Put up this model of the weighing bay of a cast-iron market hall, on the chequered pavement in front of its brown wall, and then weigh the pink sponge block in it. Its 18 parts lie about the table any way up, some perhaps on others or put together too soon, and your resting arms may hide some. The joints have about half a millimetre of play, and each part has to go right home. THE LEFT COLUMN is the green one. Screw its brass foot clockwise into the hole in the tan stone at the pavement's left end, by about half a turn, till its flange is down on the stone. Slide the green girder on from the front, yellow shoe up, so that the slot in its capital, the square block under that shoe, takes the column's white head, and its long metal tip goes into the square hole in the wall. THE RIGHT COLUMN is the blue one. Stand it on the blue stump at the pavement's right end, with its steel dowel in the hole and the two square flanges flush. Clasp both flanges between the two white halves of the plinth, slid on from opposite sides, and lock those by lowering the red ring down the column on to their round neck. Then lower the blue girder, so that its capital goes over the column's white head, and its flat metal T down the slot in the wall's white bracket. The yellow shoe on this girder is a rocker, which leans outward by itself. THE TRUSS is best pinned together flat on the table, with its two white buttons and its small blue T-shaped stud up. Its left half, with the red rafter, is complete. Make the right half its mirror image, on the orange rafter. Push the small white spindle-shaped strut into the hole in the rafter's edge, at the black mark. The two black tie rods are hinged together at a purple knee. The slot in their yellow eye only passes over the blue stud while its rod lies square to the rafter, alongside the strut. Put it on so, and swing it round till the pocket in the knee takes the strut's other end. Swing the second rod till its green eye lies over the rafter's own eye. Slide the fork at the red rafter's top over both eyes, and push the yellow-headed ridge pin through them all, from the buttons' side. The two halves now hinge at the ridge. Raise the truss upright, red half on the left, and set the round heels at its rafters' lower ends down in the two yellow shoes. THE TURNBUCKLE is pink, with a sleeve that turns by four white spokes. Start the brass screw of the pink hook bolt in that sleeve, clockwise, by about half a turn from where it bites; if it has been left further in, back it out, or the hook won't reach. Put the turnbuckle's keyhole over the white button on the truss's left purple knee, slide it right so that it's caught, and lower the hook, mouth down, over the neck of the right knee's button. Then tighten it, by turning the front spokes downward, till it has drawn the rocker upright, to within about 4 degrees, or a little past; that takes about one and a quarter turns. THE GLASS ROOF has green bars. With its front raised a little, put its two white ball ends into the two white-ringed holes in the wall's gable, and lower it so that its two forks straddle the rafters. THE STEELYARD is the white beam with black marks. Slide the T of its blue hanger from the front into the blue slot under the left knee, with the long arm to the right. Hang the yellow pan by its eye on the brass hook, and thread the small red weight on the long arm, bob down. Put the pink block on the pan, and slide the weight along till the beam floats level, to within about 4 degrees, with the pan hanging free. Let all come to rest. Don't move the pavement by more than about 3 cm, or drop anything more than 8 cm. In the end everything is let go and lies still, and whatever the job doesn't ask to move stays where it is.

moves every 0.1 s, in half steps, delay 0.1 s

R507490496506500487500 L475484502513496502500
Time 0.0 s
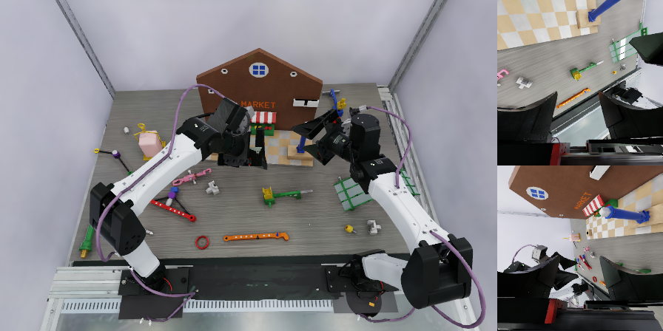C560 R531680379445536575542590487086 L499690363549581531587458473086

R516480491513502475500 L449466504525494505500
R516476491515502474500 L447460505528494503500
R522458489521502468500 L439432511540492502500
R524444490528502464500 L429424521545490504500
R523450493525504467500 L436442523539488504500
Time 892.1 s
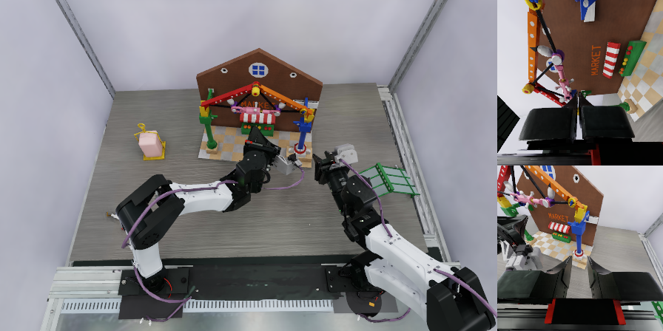C560 R547691373475499597597500525030 L501685393527506596492600495000

hold
hold
L500498500
L500500500
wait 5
L499486496501498497500
L498472494504498494500
L498458492506498492500
L496446493507498489500
L496432489510498486500
L496420487512498484500
L496426489510498484500
L498438492508498487500
L497448497507498489500
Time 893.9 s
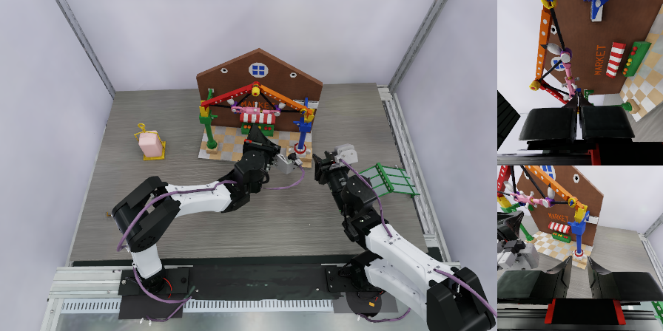C560 R547691373475499597597500525030 L501681391527504596495600497000

L499456498505498490500
L499456498505498490500
L499456498505498490500
L499454498505498490500
L499456498505498490500
L499458496506498492500
L499466496504498494500
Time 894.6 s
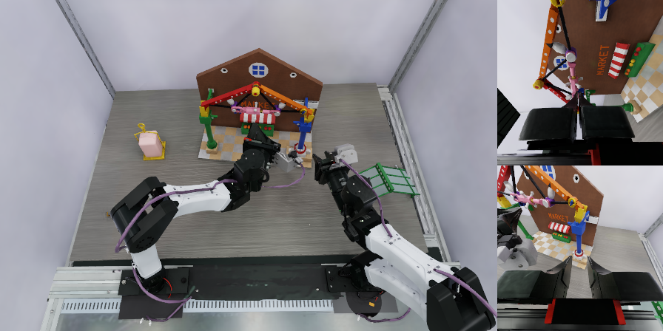C560 R547691373475499597597500525030 L501679392526503596497600498000

L499470496504498494500
L499470496504498494500
L499470496504498494500
L499470498504500494500
L499470498504500494500
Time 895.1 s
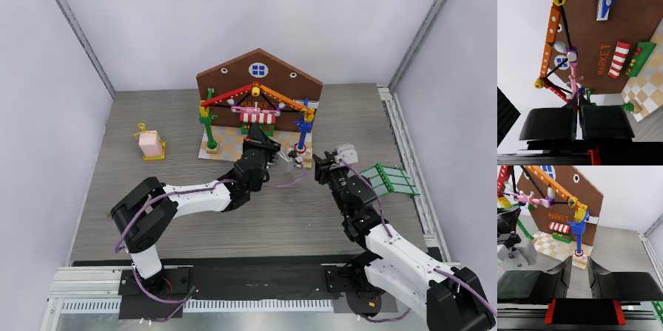C560 R547691373475499597597500525030 L501678391526502597497600498000

L499470498504500494500
L499470498504500494500
L499470498504500494500
L499470498504500494500
L499472498504500494500
L501480497
L501492497
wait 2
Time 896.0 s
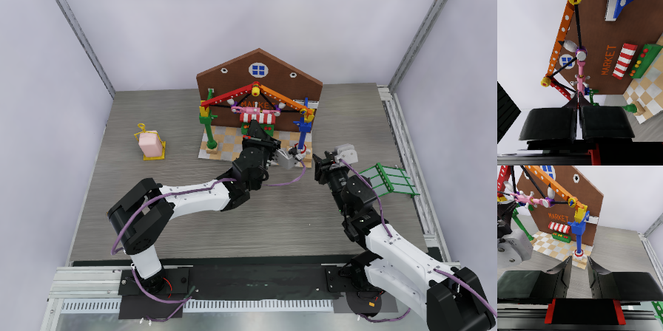C560 R547691373475499597597500525030 L501674391526500597500600500000

hold
L502502506
L502502514
L502502514
L502506518
L504516520
L502520520
L502524527497500505500
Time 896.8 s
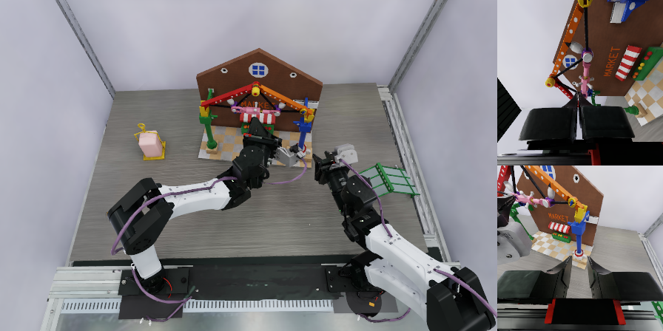C560 R547691373475499597597500525030 L502672392526498597502600502000

L503528530496500506500
L505532528496500508500
L505532523496502508500
L506534517494502508500
L505532515496502508500
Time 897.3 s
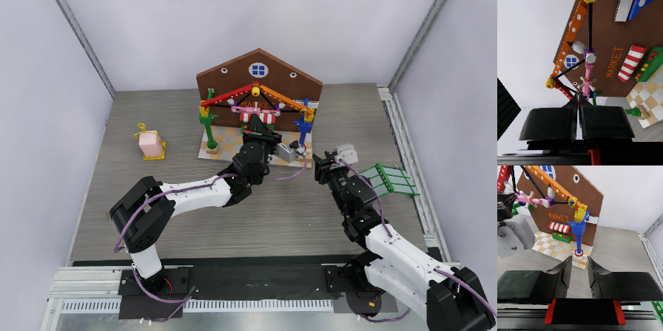C560 R547691373475499597597500525030 L501671394525497597502600502000

L505532515496502508500
L505532515496502508500
L505532515496502506500
L505532515496502506500
L505532515496502506500
L505532515496502508500
L505532515496500508500
L504528513496500506500
L503518510
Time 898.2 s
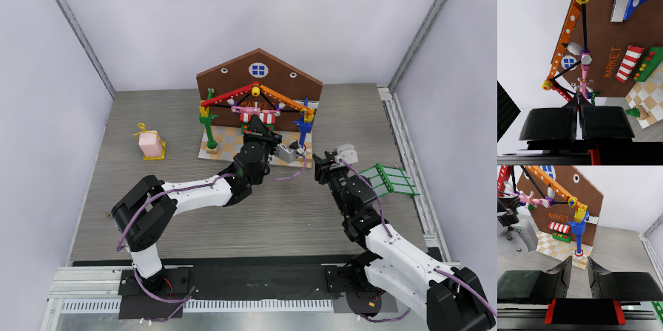C560 R547691373475499597597500525030 L502673394525498597501600501000

L501514508
L501514508
L501516508
L501516508
L501516508
L501516508
L501516508
L502514506
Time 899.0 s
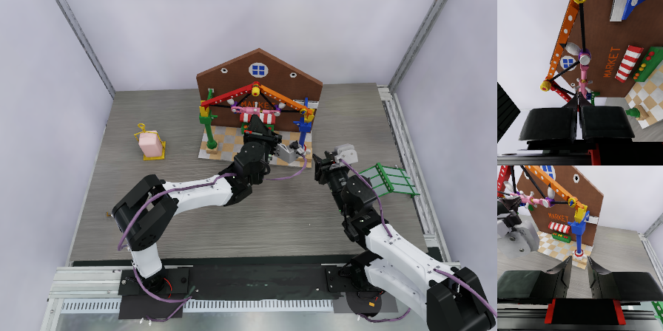C560 R547691373475499597597500525030 L502674395525499597501600501000

L503508501
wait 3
L502502499
L502504499
L502508499
L501510502
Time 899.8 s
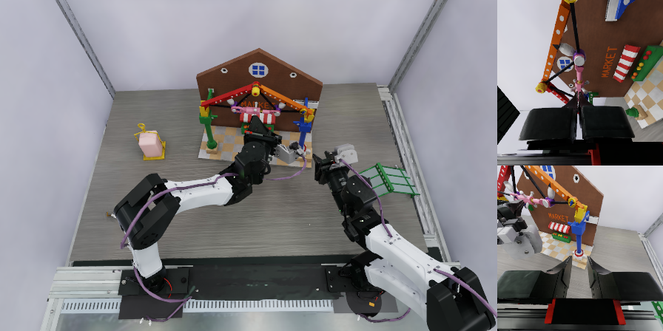C560 R547691373475499597597500525030 L502676396525500597499600500000

L501510502
L499510504
L499508504
L500512506
L499514509
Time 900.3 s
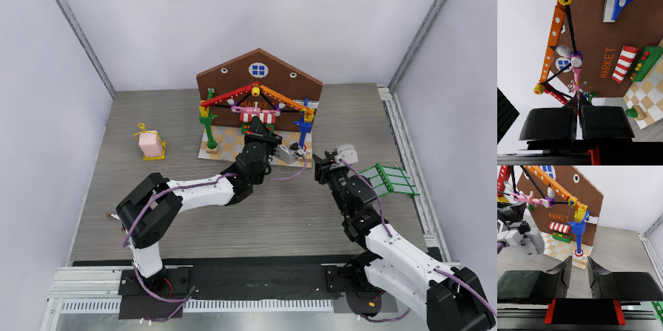C560 R547691373475499597597500525030 L502677396525500597499600500000

L499516511
L499518511
L499520511
L499516509
L499516509
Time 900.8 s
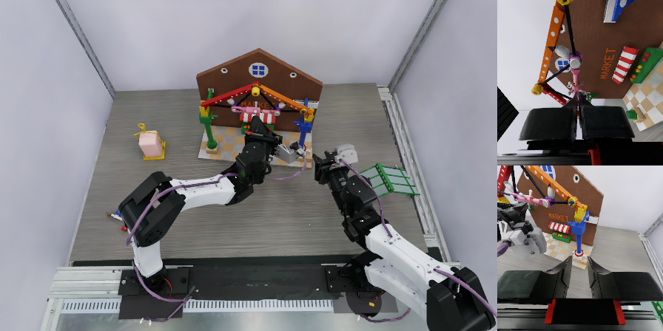C560 R547691373475499597597500525030 L502677397525499597501600501000

L498516507
L498516507
L498516507
L498516507
L498516507
L498516507
L498516507
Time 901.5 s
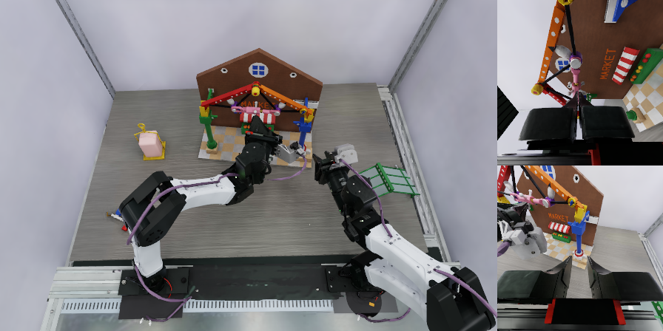C560 R547691373475499597597500525030 L502677397525498597501600501000

L499514504
L500508500
L500500494
L500500494
L500500494
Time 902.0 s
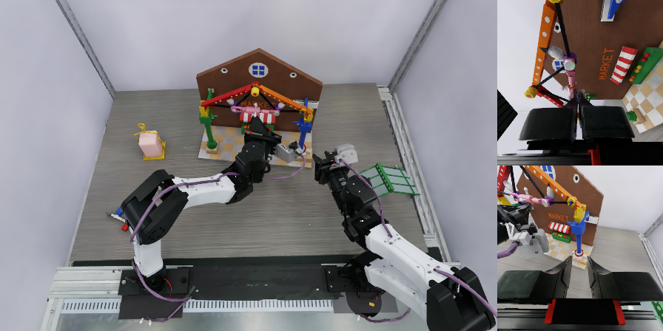C560 R547691373475499597597500525030 L502679399526499597500600501000

L500500494
L502500493
L500500494
L500500494
L500502494
L500500494
L499502484
L498502475
L498502475
L496502468
L495502464
L493500460
L493486460
L492470461504498494500
L492462461506498492500
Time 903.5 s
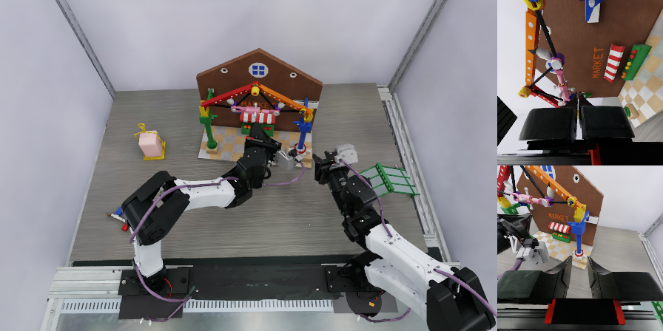C560 R547691373475499597597500525030 L502685396527504596495600497000

L488458464508498491500
L490458470507496489500
L490462474508496491500
L491462478508496491500
L491462480508498491500
